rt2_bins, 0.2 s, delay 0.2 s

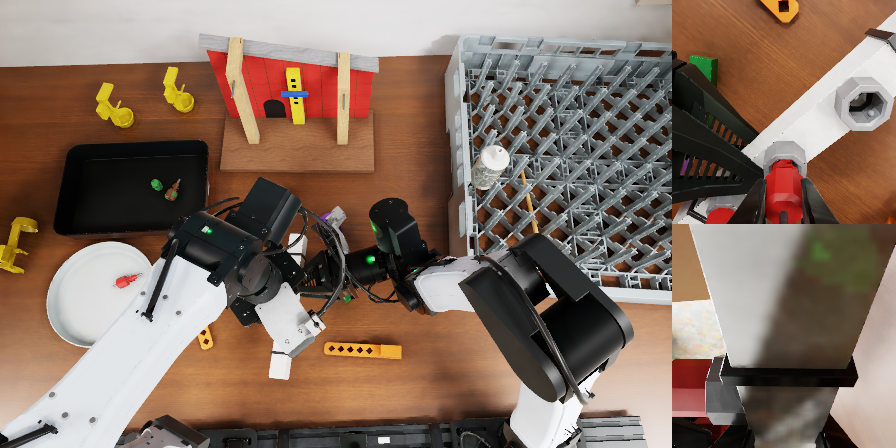R 239 84 90, -21 96 -18, -1 -18 -98, 24. L 216 103 134, 1 -17 -99, -61 78 -14, 17. Camera 70 27 792, 36 -1 -93, -4 -100 0

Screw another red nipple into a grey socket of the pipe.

0 128 128 129 130 127 129 224 128 128 128 128 129 127 147
